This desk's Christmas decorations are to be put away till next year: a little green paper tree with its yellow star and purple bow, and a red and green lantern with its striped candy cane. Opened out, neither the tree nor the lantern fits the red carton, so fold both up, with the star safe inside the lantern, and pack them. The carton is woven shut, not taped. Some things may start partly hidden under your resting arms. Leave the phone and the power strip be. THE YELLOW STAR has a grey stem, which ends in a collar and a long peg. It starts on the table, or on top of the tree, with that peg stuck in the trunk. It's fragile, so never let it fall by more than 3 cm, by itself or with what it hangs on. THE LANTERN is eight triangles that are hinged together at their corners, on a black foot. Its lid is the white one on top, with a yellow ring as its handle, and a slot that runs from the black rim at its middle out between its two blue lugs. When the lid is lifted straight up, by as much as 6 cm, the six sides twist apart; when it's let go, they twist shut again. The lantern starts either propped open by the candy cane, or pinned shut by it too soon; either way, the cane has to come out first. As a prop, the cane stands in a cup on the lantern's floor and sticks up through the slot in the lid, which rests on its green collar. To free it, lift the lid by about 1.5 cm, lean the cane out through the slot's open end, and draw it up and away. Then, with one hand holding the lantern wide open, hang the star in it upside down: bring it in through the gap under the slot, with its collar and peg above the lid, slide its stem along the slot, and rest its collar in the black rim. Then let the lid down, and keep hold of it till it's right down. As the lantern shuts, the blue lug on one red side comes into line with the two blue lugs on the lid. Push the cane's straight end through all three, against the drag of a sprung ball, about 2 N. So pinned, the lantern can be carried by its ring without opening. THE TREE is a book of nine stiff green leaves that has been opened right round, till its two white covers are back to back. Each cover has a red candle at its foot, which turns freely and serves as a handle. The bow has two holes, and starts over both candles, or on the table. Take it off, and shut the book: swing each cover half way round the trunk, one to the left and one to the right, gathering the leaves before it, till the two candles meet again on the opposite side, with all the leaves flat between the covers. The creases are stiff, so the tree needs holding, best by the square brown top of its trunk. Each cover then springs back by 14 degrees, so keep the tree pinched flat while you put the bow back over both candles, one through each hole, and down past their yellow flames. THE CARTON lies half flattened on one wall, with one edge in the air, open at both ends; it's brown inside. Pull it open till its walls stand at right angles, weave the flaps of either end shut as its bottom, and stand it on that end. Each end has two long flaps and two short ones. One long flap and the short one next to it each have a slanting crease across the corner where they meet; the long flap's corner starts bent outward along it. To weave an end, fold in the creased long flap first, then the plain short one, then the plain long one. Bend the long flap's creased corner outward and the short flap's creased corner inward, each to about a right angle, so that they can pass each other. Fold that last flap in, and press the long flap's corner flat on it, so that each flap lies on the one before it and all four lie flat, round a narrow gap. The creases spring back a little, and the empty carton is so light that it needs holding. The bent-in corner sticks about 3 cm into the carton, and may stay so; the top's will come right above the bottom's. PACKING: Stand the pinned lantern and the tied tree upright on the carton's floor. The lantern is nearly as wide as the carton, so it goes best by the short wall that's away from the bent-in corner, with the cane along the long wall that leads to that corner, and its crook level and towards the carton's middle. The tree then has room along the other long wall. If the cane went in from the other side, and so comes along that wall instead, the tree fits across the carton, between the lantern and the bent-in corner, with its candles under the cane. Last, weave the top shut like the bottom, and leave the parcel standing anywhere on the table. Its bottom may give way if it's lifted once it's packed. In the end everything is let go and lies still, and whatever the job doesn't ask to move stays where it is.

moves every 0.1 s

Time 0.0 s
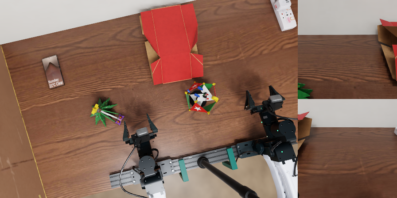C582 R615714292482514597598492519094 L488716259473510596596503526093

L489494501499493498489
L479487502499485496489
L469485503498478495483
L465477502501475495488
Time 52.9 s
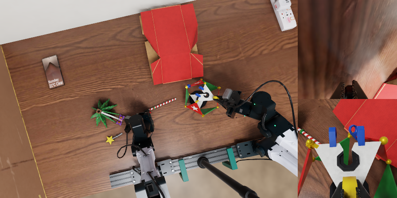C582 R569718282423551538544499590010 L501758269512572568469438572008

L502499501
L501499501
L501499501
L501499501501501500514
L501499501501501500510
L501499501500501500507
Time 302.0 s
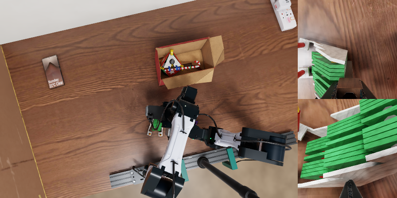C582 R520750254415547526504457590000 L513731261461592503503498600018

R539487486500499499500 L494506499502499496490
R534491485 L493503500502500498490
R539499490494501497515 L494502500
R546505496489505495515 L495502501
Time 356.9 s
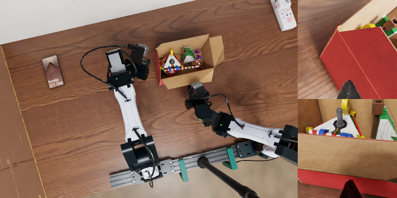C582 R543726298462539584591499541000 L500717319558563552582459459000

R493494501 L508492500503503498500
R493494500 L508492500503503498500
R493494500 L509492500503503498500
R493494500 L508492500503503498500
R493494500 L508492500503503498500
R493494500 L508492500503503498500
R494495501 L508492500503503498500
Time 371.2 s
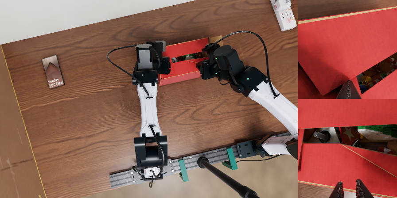C582 R552711316456580540589532533015 L521722321554568549582446485000

R497474505510474497510 L505493466501497503500
R498476505511472496507 L505494468501497503500
R498477505511471496511 L501501478501498502500
R497477504512470496508 L498508485
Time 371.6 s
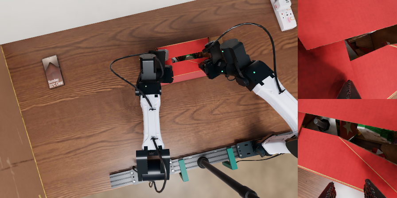C582 R555709316453583532580525554029 L523722313552569551584447485000

R497477505512470496511 L498514489
R497477504512470497507 L498520488498499501500
R498478505512470497510 L497522488497499502500
R498478505512470497508 L497527487496499502500
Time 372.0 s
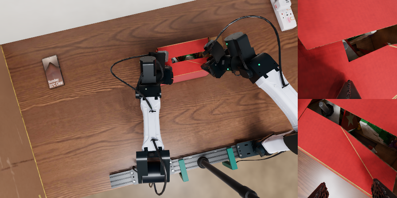C582 R557709316453585523567518572040 L523723313552566554584448483000

R498478506512470497511 L497526487495499502500
R498479506512470497508 L497527486493499502500
R499480506513470497511 L497526486492499502500
R500480506513470498507 L496526486492499502500
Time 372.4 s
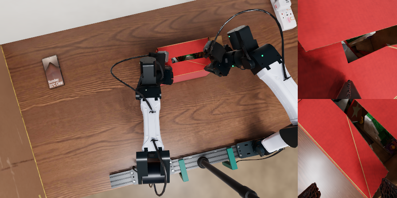C582 R561708316455588513544509590056 L523723314552565555584448482000

R500480506512471498510 L497526486492499502500
R500481506512471498507 L497526486492499502500
R502483508513471496511 L497526486492499502500
R505485509513471494508 L497526486492499502500
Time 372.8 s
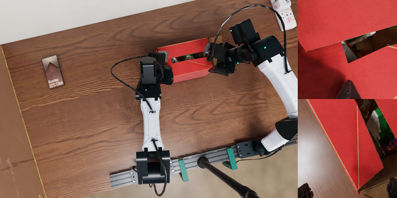C582 R564706315458591505519503598070 L523723314552565555584448482000

R504485509513471495511 L497526486492499502500
R503486509513471495508 L496526486492499502500
R498488506512473497509 L496526486492499502500
R494490504511474498505 L497526486492499502500
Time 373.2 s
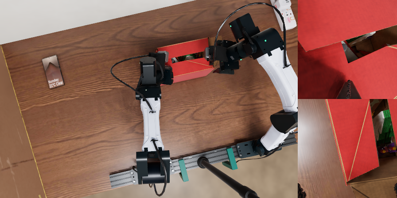C582 R565705316463593501495497600081 L523723314552565555584448482000

R493495504509482500500 L497526486492499502500
R492498504508488501500 L497526486492499502500
R493500503505494501500 L497526486492499502500
R494503502504496501500 L497526486492499502500
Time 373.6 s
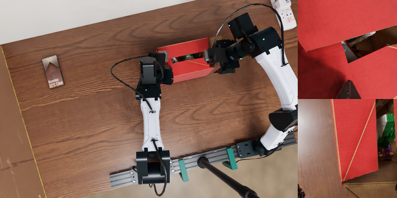C582 R565707316464593500482493598083 L523723314552565555584448482000

R494503502503498501500 L497526486492499502500
R495502501503498501500 L497526486492499502500
R494500501503499502500 L497526486492499502500
R494497501503499502500 L497526486492499502500
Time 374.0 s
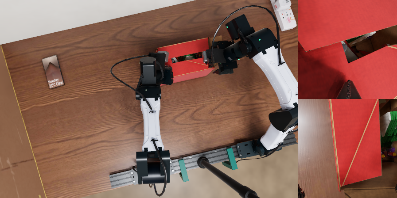C582 R565711317464593499482494598083 L523723314552565555584448482000

R494492500504499502500 L496526486492499502500
R494489500504498502500 L497526486492499502500
R495489500504499502500 L497526486492499502500
R495488500504499502500 L496526486492499502500
R495488500504499502500 L497526486492499502500
R494488500504499502500 L497526486492499502500
R494488500504499502500 L497526486492499502500
R494488500504499502500 L496526486492499502500
R495488500504499502500 L497526486492499502500
R495488501504499502500 L497526486492499502500
R495488500504499502500 L497526486492499502500
R495488500504499502500 L497526486492499502500
R495488500504499502500 L496526486492499502500
R495488500504499502500 L497526486492499502500
R495488501504499502500 L497526486492499502500
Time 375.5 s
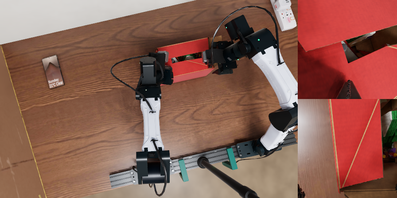C582 R565712317464593499482494598083 L523723314552565555584448482000

R495488500504499502500 L496526486492499502500
R496489501504499502500 L497526486492499502500
R497489501503499502500 L497526486492499502500
R498489500503499501500 L496526486492499502500
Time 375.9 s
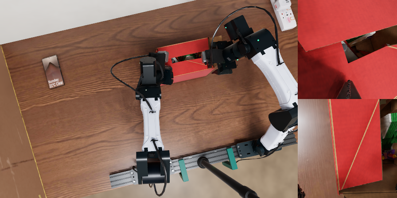C582 R564712317464593499481494598083 L523723314552565555584448482000

R498489500503499501500 L497526486492499502500
R498489501503499502500 L497526486492499502500
R498489500503499502500 L496526486492499502500
R498489500503499502500 L497526486492499502500
R498489500503499502500 L497526486492499502500
R494492500504499502500 L497526486492499502500
R491495499504500502500 L497526486492499502500
R490502497503500502500 L497526486492499502500
R491510495 L497526486492499502500
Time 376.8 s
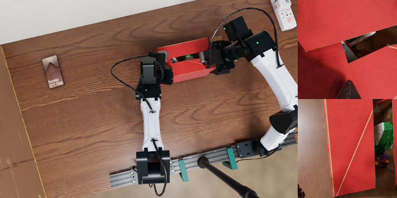C582 R562711317461592503480488597083 L523723314552565555584448482000

R493516496 L497526486492499502500
R493517496 L497526486492499502500
R495515494 L497526486492499502500
R496513493 L497526486492499502500
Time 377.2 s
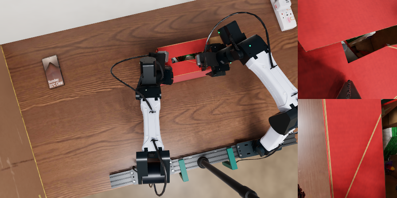C582 R559716317461592503480489597083 L523723314552565555584448482000

R498508490 L497526486492499502500
R500503488 L497526486492499502500
R500498486 L497526486492499502500
R500496487 L497526486492499502500
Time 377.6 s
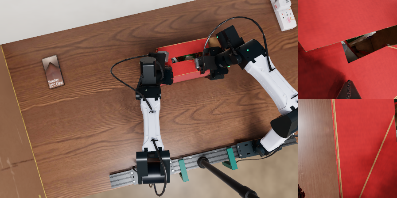C582 R559719314462592503480488597083 L523723314552565555584448482000

R501496483498501499500 L497526486492499502500
R502497480496501498500 L497526486492499502500
R501497480496501498500 L496526486492499502500
R500496481496501499500 L496526486492499502500
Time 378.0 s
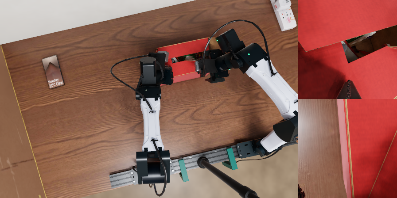C582 R558717310462592504480488597083 L523723314552565555584448482000

R501497485496501499500 L497526486492499502500
R501499489497501499500 L497526486492499502500
R501489501497503501500 L496526486492499502500
R501478510497504503500 L497526486492499502500
